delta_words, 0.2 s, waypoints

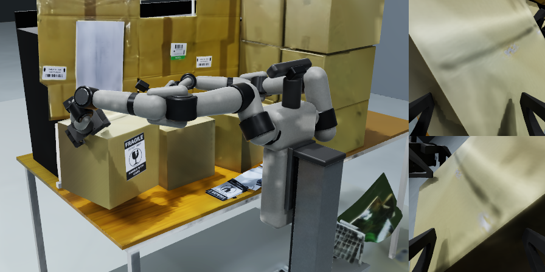R -246 545 1706, -68 31 -67, -45 55 71, 89. L -367 541 1516, 12 56 82, 81 -53 24, 90. Camera 885, 0 34 94, 100 0 0

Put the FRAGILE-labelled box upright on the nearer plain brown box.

R right 13 up 70 near 2 tipaway 1 ccw 5 tipleft 1 close 1 L right 21 up 69 away 9 tipaway 3 tipleft 1 close 1
